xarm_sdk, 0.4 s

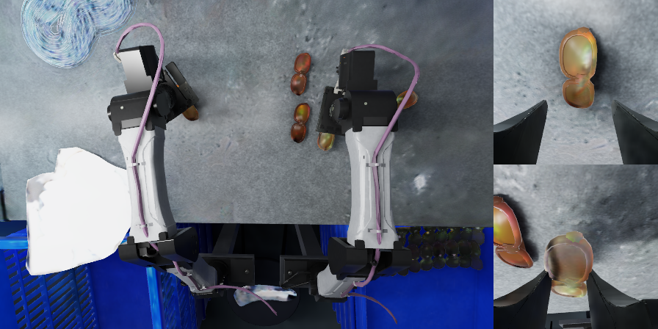R 421 -150 53, -1 -1 -100, -18 -98 1, 34. L 482 223 57, 19 12 -97, 54 -84 0, 66. Camera 449 5 761, -17 7 -98, -1 -100 -7
right.set_servo_cartesian([421.0, -150.3, 53.1, 179.5, 0.6, -10.6])
right.set_gripper_position(334)
left.set_servo_cartesian([481.6, 223.2, 56.8, 179.8, -13.2, 32.5])
left.set_gripper_position(644)

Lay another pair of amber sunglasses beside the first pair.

right.set_servo_cartesian([422.1, -148.6, 45.2, 179.7, 0.7, -10.7])
right.set_gripper_position(0)
left.set_servo_cartesian([482.7, 224.8, 46.2, 180.0, -13.1, 32.5])
left.set_gripper_position(642)
